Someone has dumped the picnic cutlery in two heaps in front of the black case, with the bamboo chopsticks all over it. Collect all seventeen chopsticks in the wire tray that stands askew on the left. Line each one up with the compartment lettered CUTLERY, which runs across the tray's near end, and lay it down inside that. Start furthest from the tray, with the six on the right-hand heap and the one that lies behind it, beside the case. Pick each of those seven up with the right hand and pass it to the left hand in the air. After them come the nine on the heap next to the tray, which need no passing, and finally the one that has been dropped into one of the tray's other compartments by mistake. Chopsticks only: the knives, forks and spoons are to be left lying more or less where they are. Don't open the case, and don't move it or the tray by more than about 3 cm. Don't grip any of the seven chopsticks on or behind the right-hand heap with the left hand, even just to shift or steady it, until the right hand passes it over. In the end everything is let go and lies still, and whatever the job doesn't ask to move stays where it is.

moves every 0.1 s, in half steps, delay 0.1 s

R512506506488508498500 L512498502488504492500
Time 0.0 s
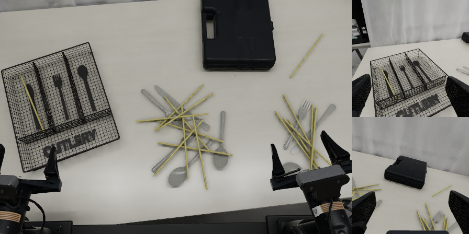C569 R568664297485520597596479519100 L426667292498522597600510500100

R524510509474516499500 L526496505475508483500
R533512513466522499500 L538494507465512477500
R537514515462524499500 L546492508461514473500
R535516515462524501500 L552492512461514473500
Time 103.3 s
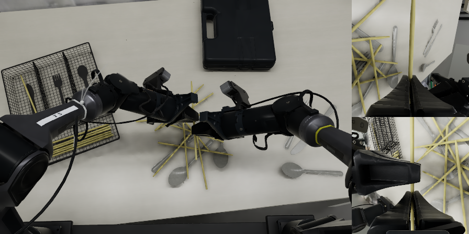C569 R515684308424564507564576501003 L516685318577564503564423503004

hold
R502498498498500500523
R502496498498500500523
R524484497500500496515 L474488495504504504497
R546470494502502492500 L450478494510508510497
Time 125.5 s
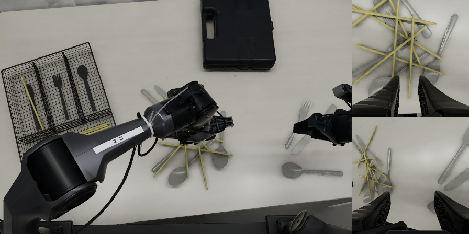C569 R580682308451584523586551497059 L517691307507600504598493517025

L504504500
L504508502
L504506502
L502502500
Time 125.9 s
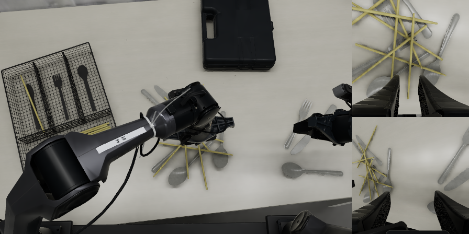C569 R580682308451584523586551497059 L518692306506600504598494518025

hold
hold
hold
hold
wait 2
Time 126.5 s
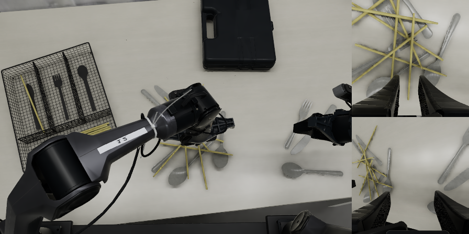C569 R580682308451584523586551497059 L518692306505600504598494518025

hold
hold
hold
L507518480498500502489
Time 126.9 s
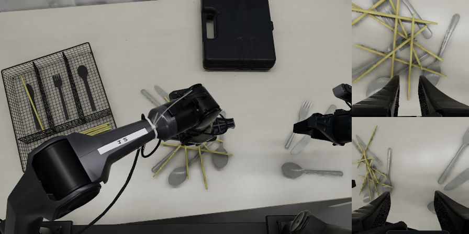C569 R580682308451584523586551497059 L518692306505600505598494518025

L514536459496500506489
L520552445496500506494
L520560439494500508500
L516568451494500508500
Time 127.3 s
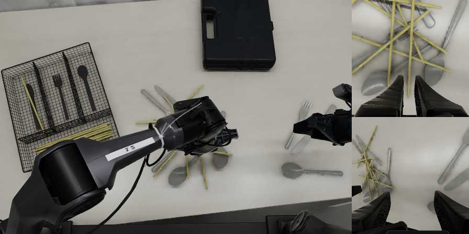C569 R580682308451584523586551497059 L520697300503600504598497518015

L513572464496500506500
L505568480
L502562492
L500546498
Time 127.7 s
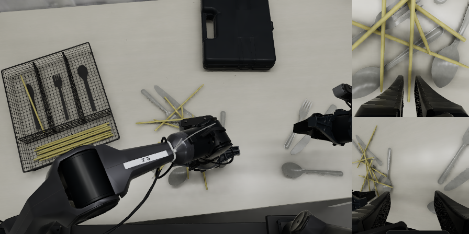C569 R580682308451584523586551497059 L522708294500600502598500517015

L500534502
L500520500
L500512500
L498506500
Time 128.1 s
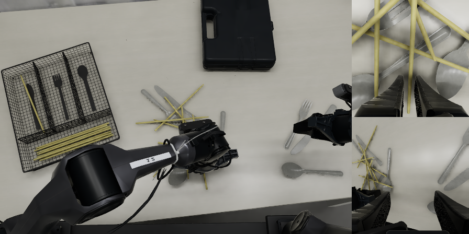C569 R580682308451584523586551497059 L522713294500600502598500518015

L498504500
L498504500
L498504500
L498504500498500502485
L498502500498500502485
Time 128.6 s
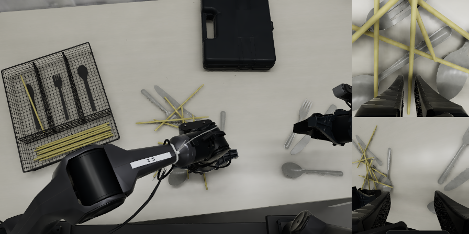C569 R580682308451584523586551497059 L522714294500600502598500518010

hold
hold
hold
L502488500
L500476500
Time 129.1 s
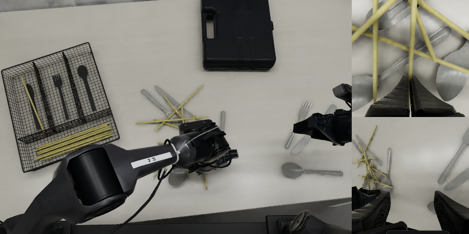C569 R580682308451584523586551497059 L522714294500600502598500518004

L500438500502500498496
L500404498504500494496
L504376500506500490496
L504366502506500490496
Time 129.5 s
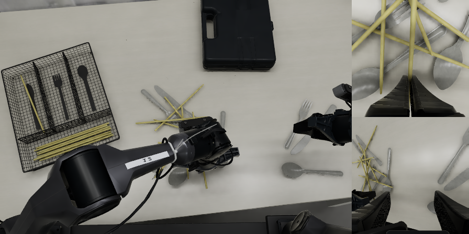C569 R580682308451584523586551497059 L522706294500600502598500517004

L502406502504500494496
L498446500
L496476498
L498486500
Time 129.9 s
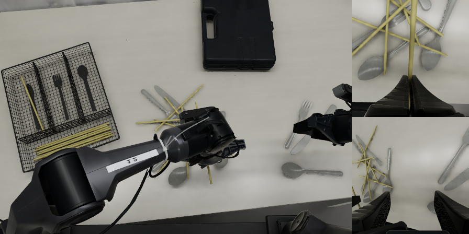C569 R580682308451584523586551497059 L523694294503600503598496517004

L498486500
L498486500
L500486500
L500490500
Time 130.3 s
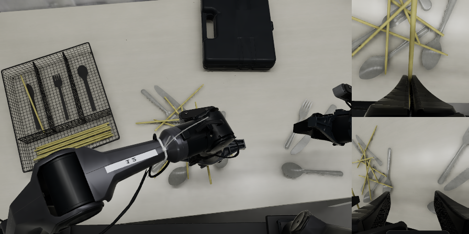C569 R580682308451584523586551497059 L523693294503600504598496517004

L500496500
hold
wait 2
L474500503500510500496
L444502506500522502496
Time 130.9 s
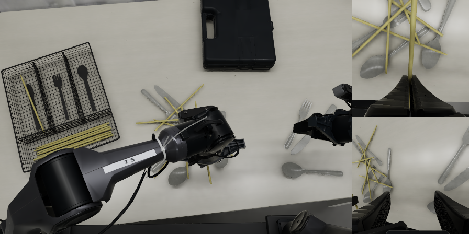C569 R580682308451584523586551497059 L522692294503600504598496517004

L424504507500532506496
L416508513500534506496
L416508513498536504496
L416510513498536504496
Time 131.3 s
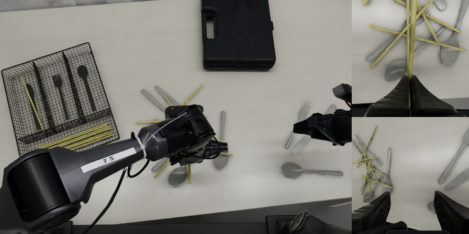C569 R580682308451584523586551497059 L510691294500600503600500502004

L418510513498538504496
L418510511498536504496
L418508509498536504496
L418508509498536504496
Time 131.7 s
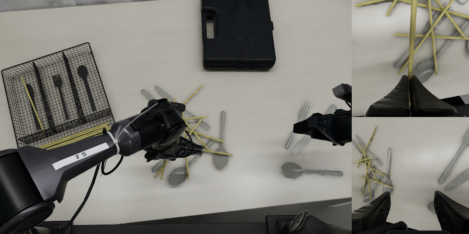C569 R580682308451584523586551497059 L496691296498600501598502483004

L416510511498538504496
L416510511498538504496
L416510511498538504496
L416508509498538504496
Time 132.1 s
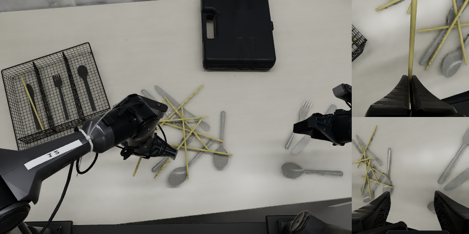C569 R580682308451584523586551497059 L482691297496600500593504464004

L416508509498538504496
L416510509496536504496
L416510509496536504496
L416510509496538504496
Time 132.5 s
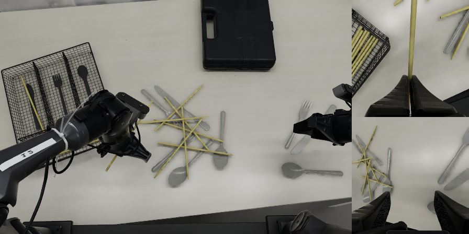C569 R580682308451584523586551497059 L469691299493600500585505447004

L416508509496538504496
L416508509496538504496
L414510507494538504496
L414510507494538504496
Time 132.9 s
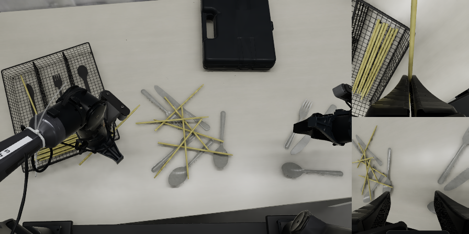C569 R580682308451584523586551497059 L455691301491600499573506431004

L416510507494538504496
L416508507494538504496
L416508505494538504496
L416508505494538502496
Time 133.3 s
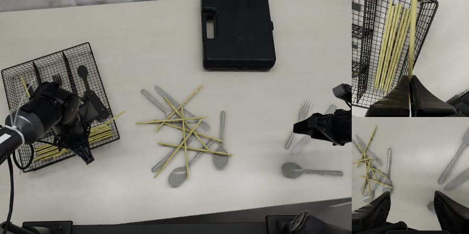C569 R580682308451584523586551497059 L441691302488599498558505419004

L418518505492538502496
L422528505492538502496
L442550502494526502496
L458572500496516502496
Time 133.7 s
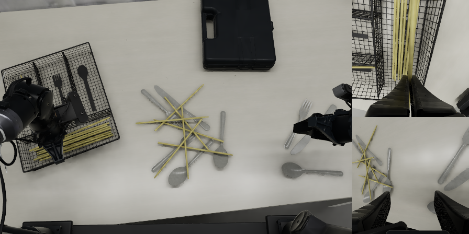C569 R580682308451584523586551497059 L428693304486599498541504409004

L478590497496506500496
L490594496
L496580496
L498566496
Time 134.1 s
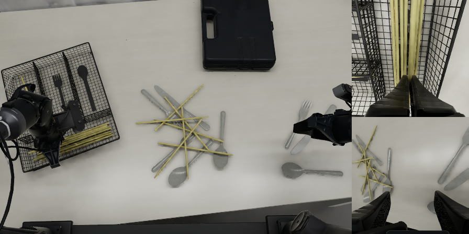C569 R580682308451584523586551497059 L424704304486599497537503407004

L498546494
L498532492
L498522490496498500514
L498518490496498500510
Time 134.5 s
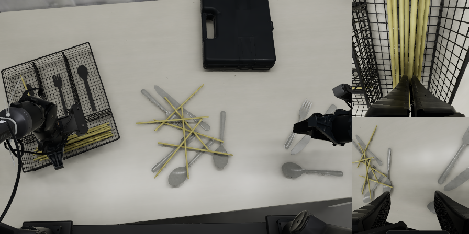C569 R580682308451584523586551497059 L424710305486599498536504407005

L498516488496498500507
L500514488
L500514488
L500514488
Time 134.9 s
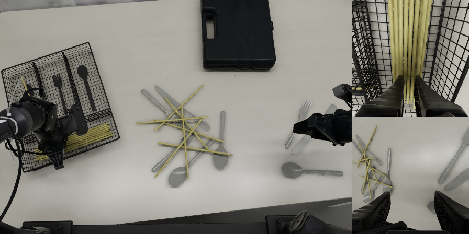C569 R580682308451584523586551497059 L424710305485599498537504407014

L500482490
L500446494
L510408502500504498500
L524384507500506494500
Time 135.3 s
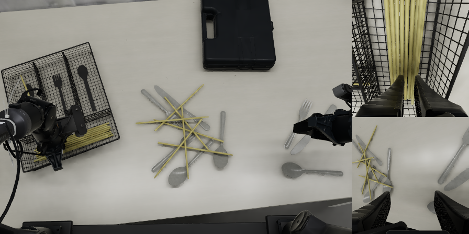C569 R580682308451584523586551497059 L424707304485599497537503407014

L551404514500510492500
L573432515500512492500
L577456515500512492500
L581470519502510492512
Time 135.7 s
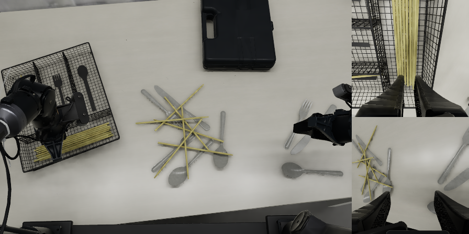C569 R580682308451584523586551497059 L431694307487599498532502405014

L587480521502508492512
L587490521502508492506
L587494521500508492500
L589494521500508492500
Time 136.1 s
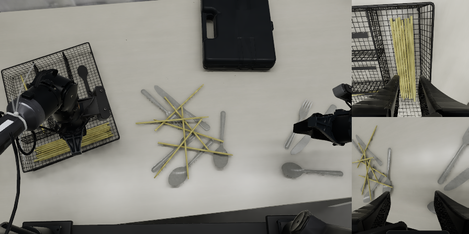C569 R580682308451584523586551497059 L443691311491600501526504404025

L587494521500508492500
L589494519500508492500
L589494521500510492500
L587492519500510492500
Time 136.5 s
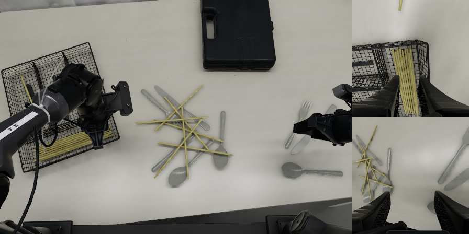C569 R580682308451584523586551497059 L457691315494600503521504402025

L589492519500510492500
L591492519500508492500
L587492519500508492500
L589492519500508492500
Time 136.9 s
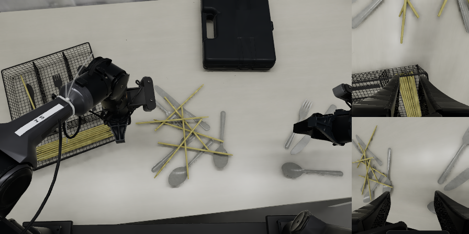C569 R580682308451584523586551497059 L470691319498600504515504401025

L591492519500510492500
L587492517500510494500
L579492513500508494500
L566492510500506494500
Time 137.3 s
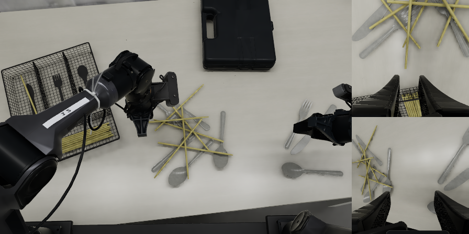C569 R580682308451584523586551497059 L484691323501600505509505401025

L556492506500506494500
L548492504500504496500
L540492503
L534492501498504496500
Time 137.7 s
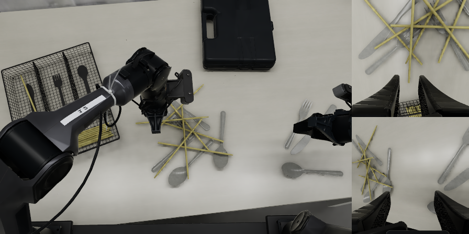C569 R580682308451584523586551497059 L492691325503600506507506400025

L528492499
L524492499
L518498495
L514504493
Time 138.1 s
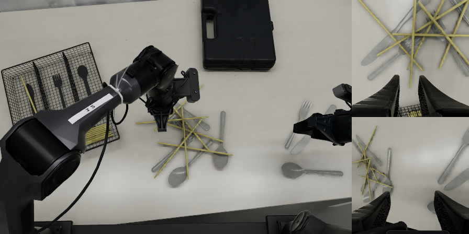C569 R580682308451584523586551497059 L495692326503600506506506400025

L510508494496502500500
L510506494
L510502494
L510494496
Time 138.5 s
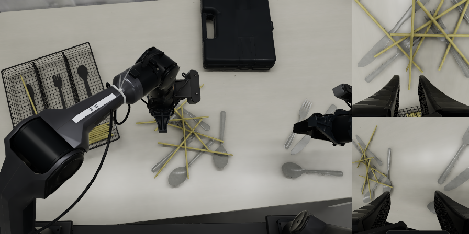C569 R580682308451584523586551497059 L495694326502600505506505400025

L510492498
L512492498
L512492498
L508492496
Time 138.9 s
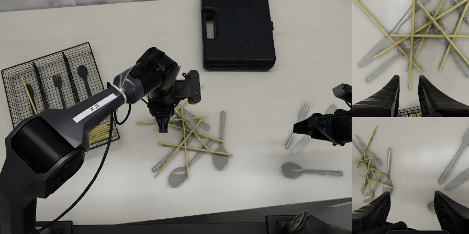C569 R580682308451584523586551497059 L495694326503600505506505400025

L504496496
L502498496
hold
hold
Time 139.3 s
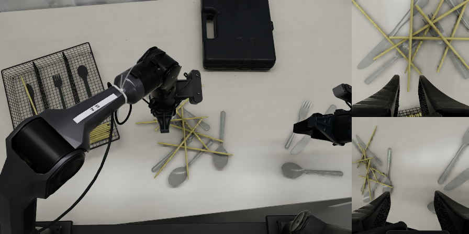C569 R580682308451584523586551497059 L496693325503600504505504400025

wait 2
L478518501500500500489
L456538500500500502489
L438556498498500502494
L430558505
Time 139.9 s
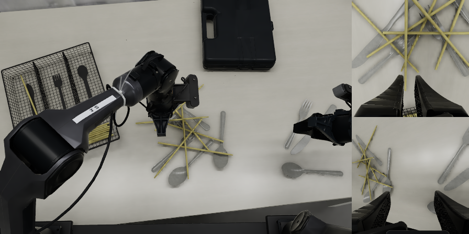C569 R580682308451584523586551497059 L493697323501600502504502400015

L440564508502500500500
L454568508
L474564507
L484564507
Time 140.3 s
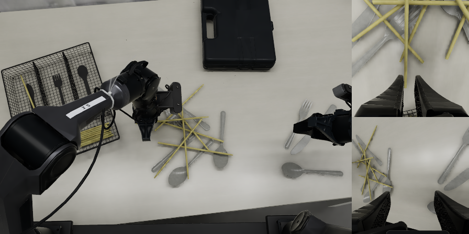C569 R580682308451584523586551497059 L484706324501600502505502400015

L490552504
L492540504
L492526502
L492516502
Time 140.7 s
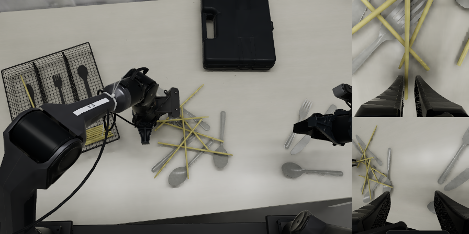C569 R580682308451584523586551497059 L484713324502600502504502400015

L490512500
L490510500
L490510500
L490510500
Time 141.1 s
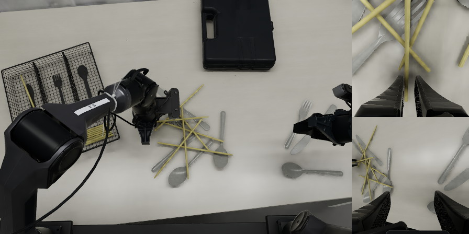C569 R580682308451584523586551497059 L484714324502600503504503400015

L492508502498500502485
L496506500498500502485
hold
hold
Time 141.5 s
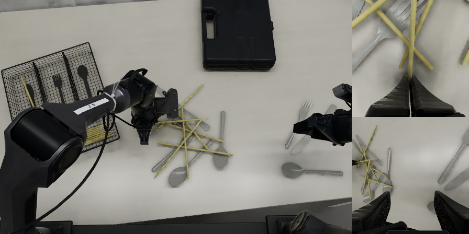C569 R580682308451584523586551497059 L483715324501600502504502400004

hold
L498490502
L500478502
L500436502
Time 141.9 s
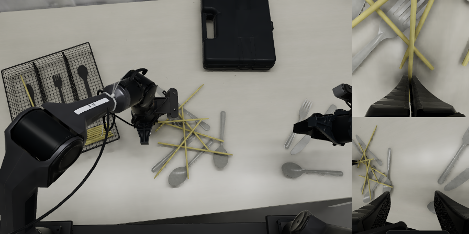C569 R580682308451584523586551497059 L483715324501600502505502400004

L500398500
L502368502
L502356504
L500398500
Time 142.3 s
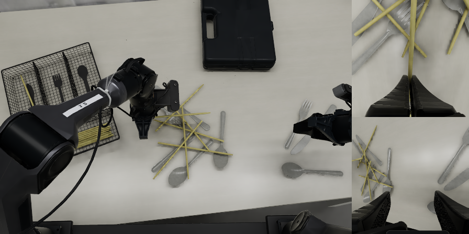C569 R580682308451584523586551497059 L483702324501600501504501400004

L496442498
L496474498
L498482500
L500482500
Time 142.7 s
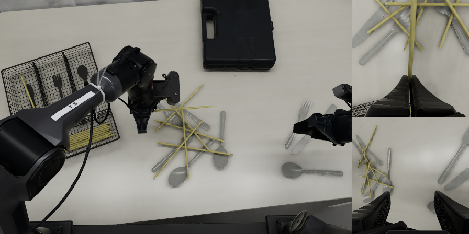C569 R580682308451584523586551497059 L483694324501600501504501400004

L500484500
L500486502
L500488502
L500494502
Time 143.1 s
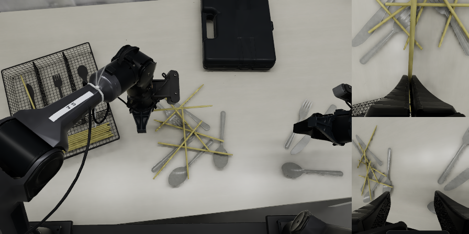C569 R580682308451584523586551497059 L483692324501600502504501400004

hold
hold
hold
L474500493500496500497
L447502484500492502497
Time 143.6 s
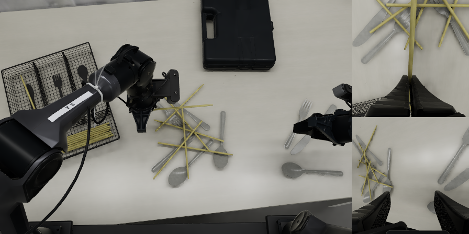C569 R580682308451584523586551497059 L483691324501600502505502400004

L425504479498488504497
L419508477498488504497
L419510479498488504497
L421510479500490504497
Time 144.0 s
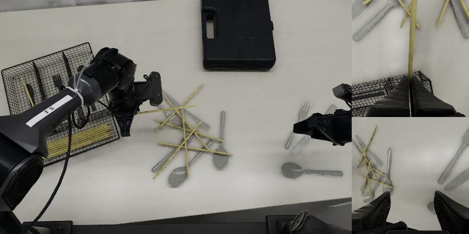C569 R580682308451584523586551497059 L471691321499600500511500401004

L421510479500490504497
L421510477500490504497
L421510477500490504497
L421510477500490504497
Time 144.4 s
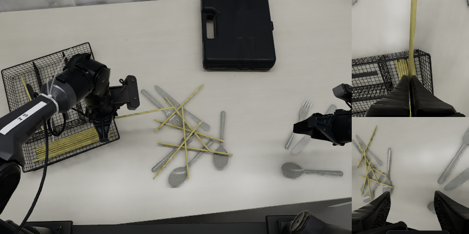C569 R580682308451584523586551497059 L458691317496600499518500402004

L421510477500492504497
L419510477500492504497
L419508477498490506497
L421508477498490506497
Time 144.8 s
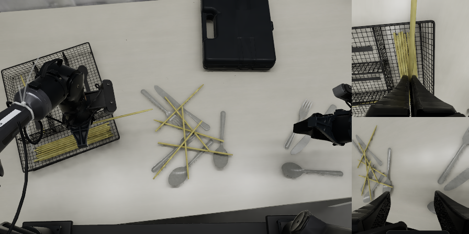C569 R580682308451584523586551497059 L445691313494600499524500403004

L421510475500490506497
L421510475500492504497
L421510475500492504497
L421508475498492504497
